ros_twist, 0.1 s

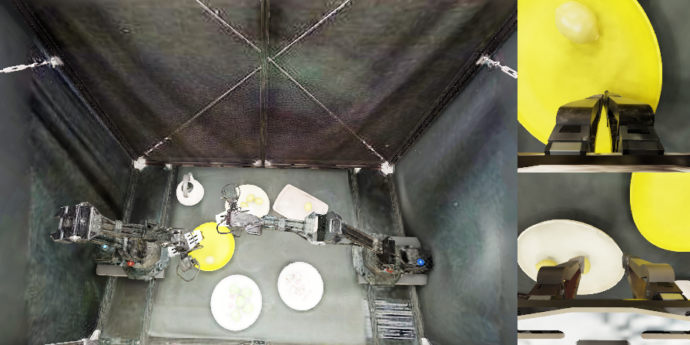R 150 107 73, 34 7 -94, -24 97 -2, 52. L 38 263 16, 6 -34 -94, -42 84 -33, 0. Camera -233 1 1252, 45 1 -89, 3 -100 0

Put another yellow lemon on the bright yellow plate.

right_twist: {linear: {x: 0.004, y: -0.001, z: 0.000}, angular: {x: -0.01, y: 0.00, z: -0.02}}
right_gripper: {position: 0.053}
left_twist: {linear: {x: 0.000, y: 0.000, z: 0.000}, angular: {x: 0.00, y: 0.00, z: 0.00}}
left_gripper: {position: 0.000}
